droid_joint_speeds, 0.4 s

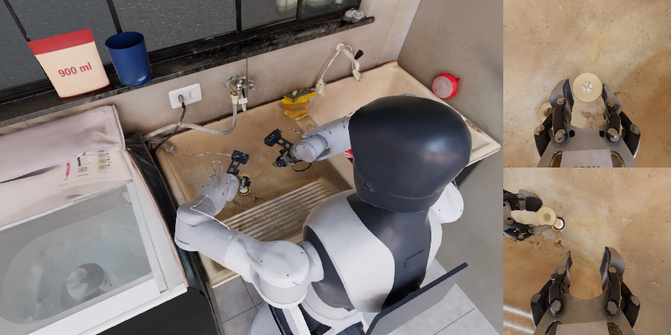R joints 22 -68 -45 -99 43 34 14, 523 -63 188, 56 20 -81, 38 -92 3, 53. L joints 15 -59 23 -71 6 -8 -8, 566 80 102, 48 -57 -67, -77 -64 0, 55. Camera -223 436 1261, 56 -28 -78, -44 -90 0

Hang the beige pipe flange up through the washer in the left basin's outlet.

[0.13, 0.04, -0.01, 0.00, -0.01, -0.10, 0.17, 0.59, 0.04, -0.03, 0.02, 0.07, 0.01, -0.03, 0.05, 0.62]
